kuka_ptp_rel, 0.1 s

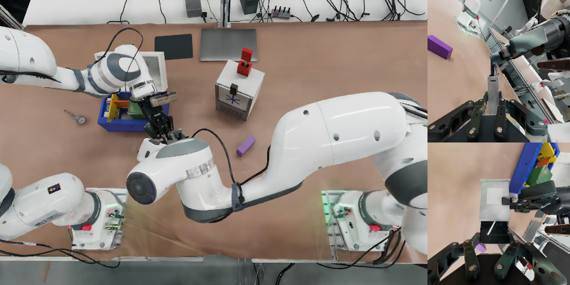R joints 56 37 36 -84 -54 100 -1, 205 137 228, 51 -13 -85, 83 33 45, 72. L joints 28 20 -53 -132 -31 101 96, 232 223 187, -80 -36 -48, -60 45 66, 25. Camera -16 32 933, 31 2 -95, 0 -100 -2

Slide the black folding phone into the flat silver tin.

R: PTP_REL {A1 -0.03, A2 -0.03, A3 0.05, A4 -0.01, A5 -0.01, A6 -0.05, A7 -0.12}
R: GRIP(31.4)
L: GRIP(0.0)
